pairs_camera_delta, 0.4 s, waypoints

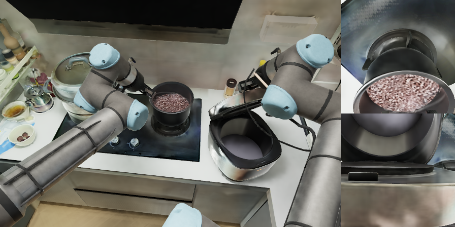R 264 -90 799, -18 15 97, -94 26 -22, 38. L -87 -81 913, 33 25 91, -76 -50 41, 38. Camera 929, 0 -64 -77

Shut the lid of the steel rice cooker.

R: position x=+12 y=+37 z=-7 rotation rx=-2.3 ry=+0.6 rz=-0.3 grip=-1 | L: position x=+0 y=-1 z=+1 rotation rx=+0.0 ry=+0.1 rz=+0.1 grip=-1
